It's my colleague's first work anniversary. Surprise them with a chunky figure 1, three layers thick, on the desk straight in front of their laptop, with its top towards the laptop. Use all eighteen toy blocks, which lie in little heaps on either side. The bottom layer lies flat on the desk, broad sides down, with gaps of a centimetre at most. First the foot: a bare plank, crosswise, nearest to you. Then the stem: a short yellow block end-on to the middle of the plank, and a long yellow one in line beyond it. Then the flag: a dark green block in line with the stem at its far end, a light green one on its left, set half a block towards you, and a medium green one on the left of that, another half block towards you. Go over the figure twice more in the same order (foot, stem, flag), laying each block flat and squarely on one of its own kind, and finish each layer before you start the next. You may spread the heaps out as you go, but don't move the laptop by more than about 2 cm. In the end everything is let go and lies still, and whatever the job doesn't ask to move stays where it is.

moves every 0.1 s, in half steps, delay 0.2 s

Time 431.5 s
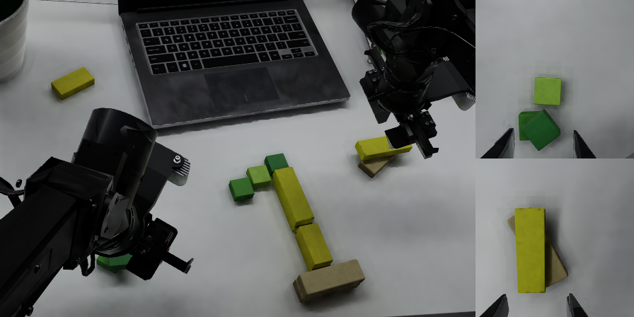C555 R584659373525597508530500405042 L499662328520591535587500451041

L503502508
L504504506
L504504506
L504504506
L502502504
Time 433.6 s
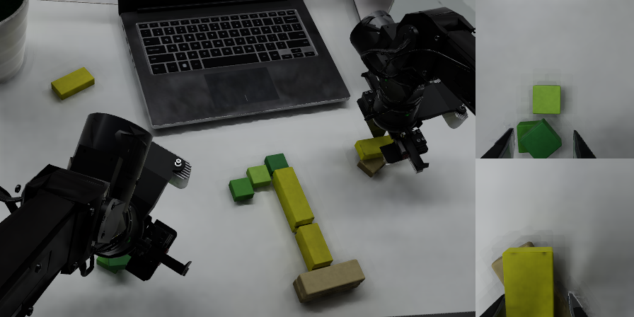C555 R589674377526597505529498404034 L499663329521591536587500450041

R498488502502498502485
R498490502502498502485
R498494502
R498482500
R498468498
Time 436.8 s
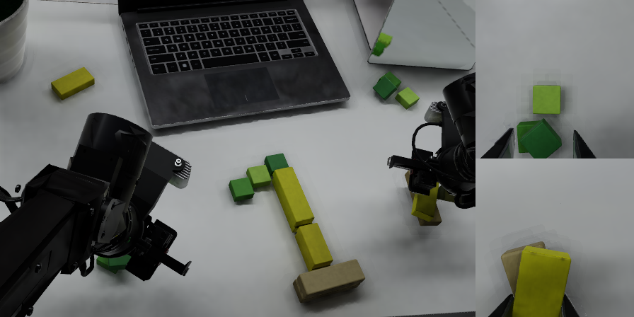C555 R600671358503597526599501485032 L499663329521591536587500450041

R498518500
R498514500
R500514500500500500516
R500512500500500500516
R498510496498500500511
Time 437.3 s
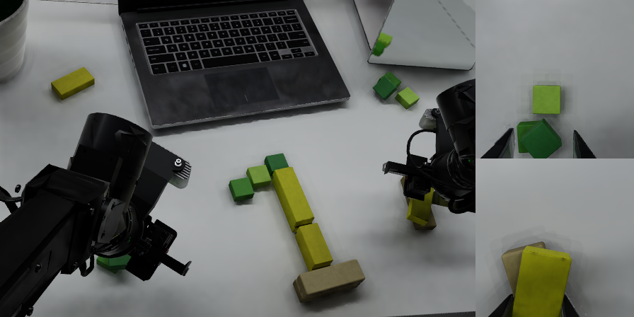C555 R600674358503597526599501485041 L499663329521591536587500450041

R500502496
hold
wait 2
R500486498
R500470498
R500452504500496498500
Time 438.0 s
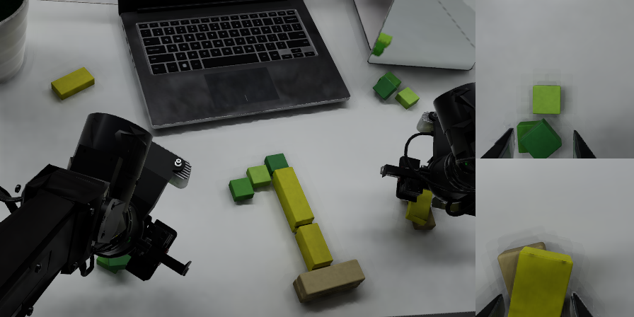C555 R600675358504597525599500485047 L499663329521591536587500450041

R497442512500494496500
R493450542499478482493
R491460568499462466493
R487476587501448454500
R489482593502442448500
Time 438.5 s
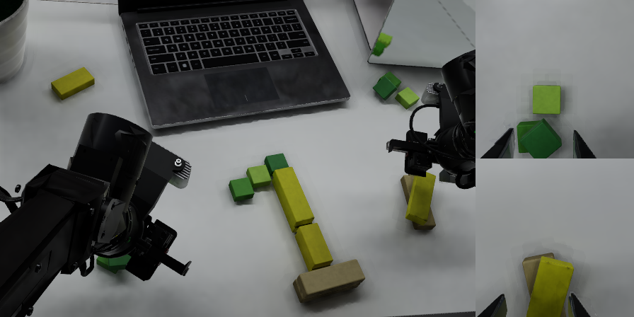C555 R598664367509596527600492496041 L499663329521591536587500450041

R488484603508442446500
R488486605512440447500
R489494599514444451500
R489496595517448455500
R491502570516464469500
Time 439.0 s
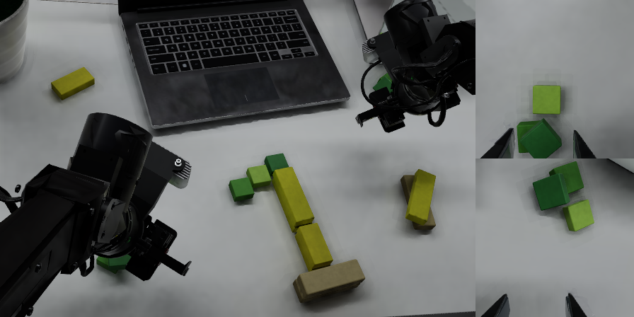C555 R594662391528586542581456538040 L499663329521591536587500450041

R492504548513476481500
R496500526507488490500
R499500510502496494500
R502496502
R504494502
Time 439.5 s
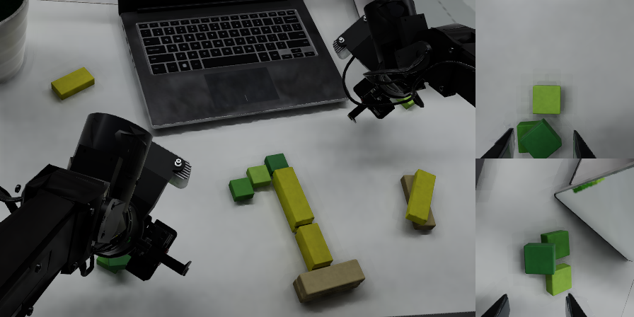C555 R592664401530579553566443548040 L499663329521591536587500450041

R502494502
R502494502
R502496502
hold
hold
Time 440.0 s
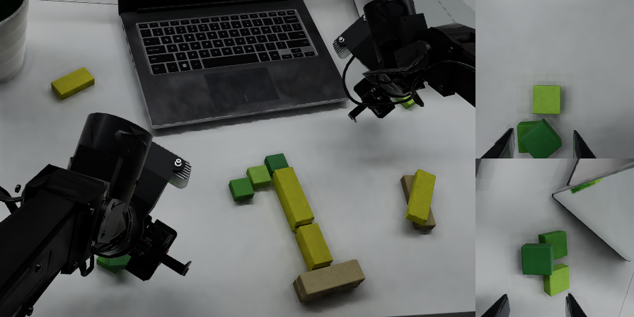C555 R592664402531579554566442548040 L499663329521591536587500450041

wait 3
R497506510
R497514518500498500500
R502530526
R507540535500496500500
R510536531
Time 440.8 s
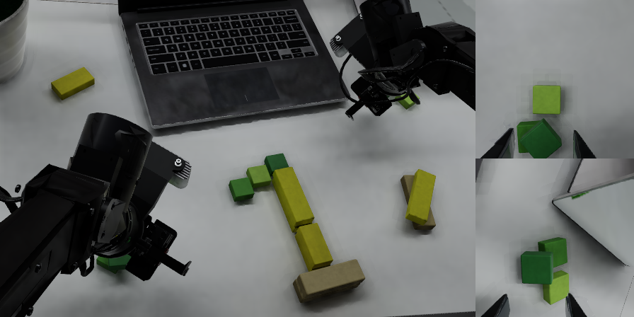C555 R591666404531578554565441548040 L499663329521591536587500450041

R512524523
R505510516
R503506512
R498504506
R498502504
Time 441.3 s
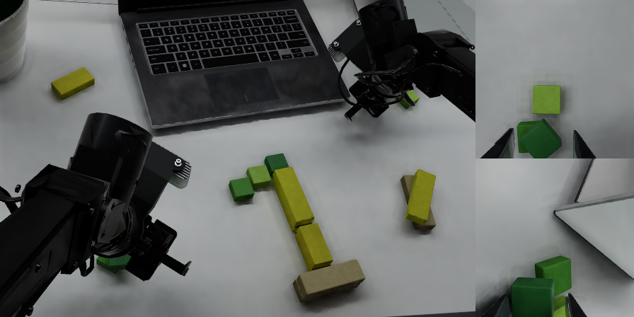C555 R594672409531578554564441549040 L499663329521591536587500450041

hold
hold
hold
hold
hold
hold
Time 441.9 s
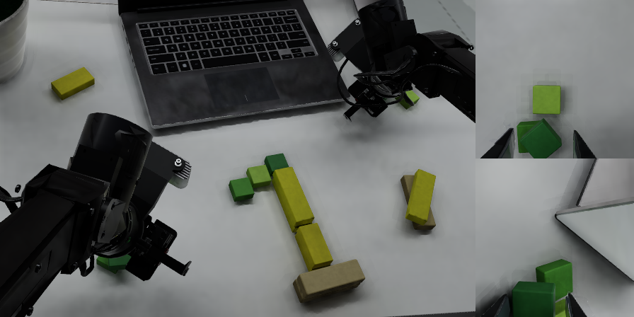C555 R594672409530578554564441549040 L499663329521591536587500450041

R500500500500500500476
R500500498500500500476
R500500498500502500487
R500500498500502500490
R502500498498502500490
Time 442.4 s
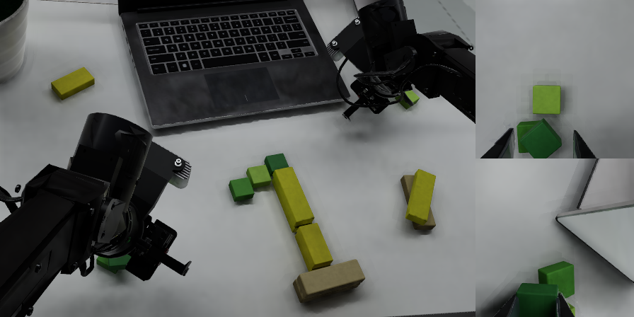C555 R593673409530578555564441549027 L499663329521591536587500450041

R502500498498500500490
R500482498
R500466500
R485444487498504506490
R470430472493506512490
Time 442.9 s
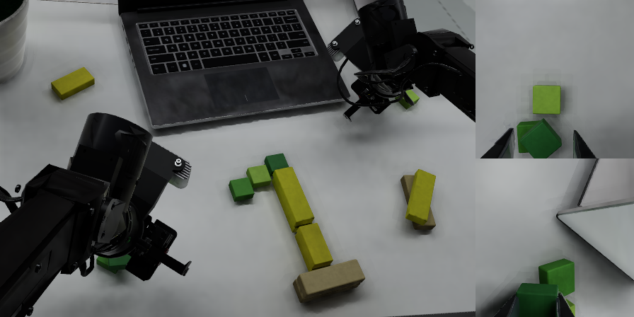C555 R594671409530579554564442550027 L499663329521591536587500450041

R434442439482512527490
R402458410473516540490
R386486391466520548490
R388502385464522547490
R390508391468524550490
